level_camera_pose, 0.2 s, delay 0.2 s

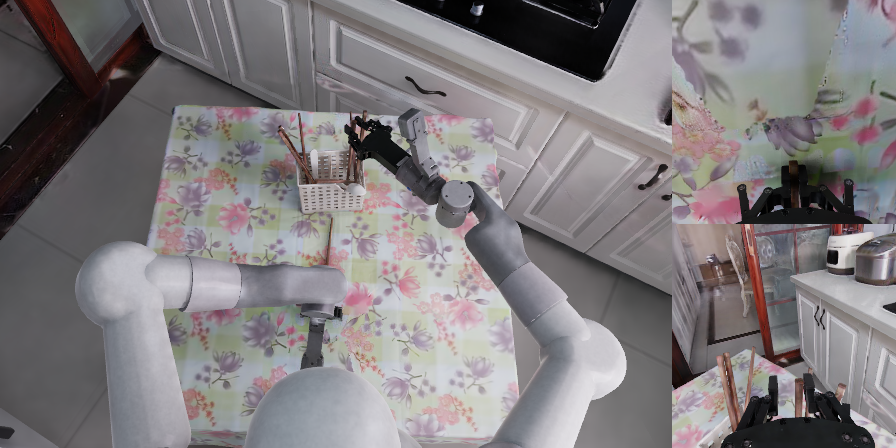R 45 973 632, -69 8 72, 72 7 69, 24. L -26 1228 307, -1 100 6, -100 -1 9, 7. Camera 1243, 0 92 40, 100 -1 0
R511743408431508572572507569024 L494807327499600506400499509007

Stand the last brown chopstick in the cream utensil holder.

R515739405431508572572507569025 L496792324506600504400505502000
